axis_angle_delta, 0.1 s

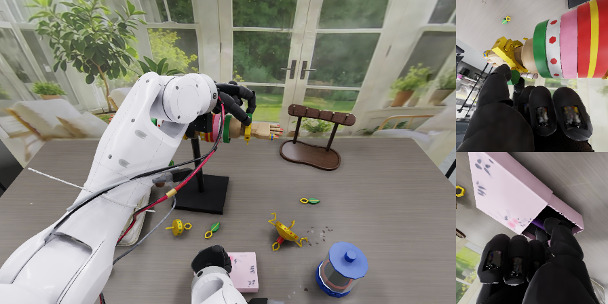R 336 34 23, 0 7 -100, -100 -3 0, 9, tips -10 -143 201, -1 -150 192, -10 -117 108, 4 -115 106, 15 -113 97. L 592 -64 337, -12 -70 -71, 99 -12 -4, 15, tips -8 144 196, -1 154 181, -8 129 111, 4 125 96, 20 119 86. Camera 87 -21 690, 73 2 -68, 2 -100 -1

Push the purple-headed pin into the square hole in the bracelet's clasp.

right position: 0.1 0.1 0.0; rotation: 0.41 -0.86 0.30 0.2; gripper: 0.3; thumb: -0.1 0.1 0.0; index: 0.0 0.0 0.0; middle: 0.0 0.0 0.0; little: 0.0 0.0 0.0
left position: 0.0 0.0 0.0; gripper: 0.0; thumb: 0.0 0.1 0.0; index: 0.0 0.0 0.0; middle: 0.0 0.0 0.0; ring: 0.0 0.0 0.0; little: 0.0 0.0 0.0
